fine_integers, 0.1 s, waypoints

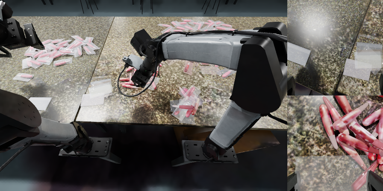R 295 38 110, 25 32 -91, 89 -44 8, 75. L 233 406 314, 46 19 -87, 39 -92 1, 98. Camera -90 0 548, 55 3 -83, 4 -100 -2
29518,3759,10968,-24838,-15720,-5859,7547,23306,40562,31396,-28889,-5928,-7700,9816

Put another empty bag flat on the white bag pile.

29894,15331,10011,-23113,-15775,-6467,7140,23315,40574,31405,-28892,-5868,-7701,9820
